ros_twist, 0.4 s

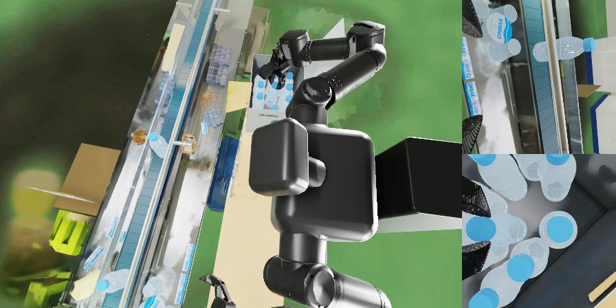R 43 -612 181, -1 0 -100, 74 -68 0, 33. L 272 340 337, 79 -20 -58, -25 -97 -1, 95. Camera 161 167 1242, 5 -33 -94, -99 -14 0

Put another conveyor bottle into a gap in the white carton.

right_twist: {linear: {x: 0.000, y: -0.001, z: -0.001}, angular: {x: 0.01, y: 0.00, z: 0.00}}
right_gripper: {position: 0.048}
left_twist: {linear: {x: 0.000, y: 0.000, z: 0.000}, angular: {x: 0.00, y: 0.00, z: 0.00}}
left_gripper: {position: 0.095}
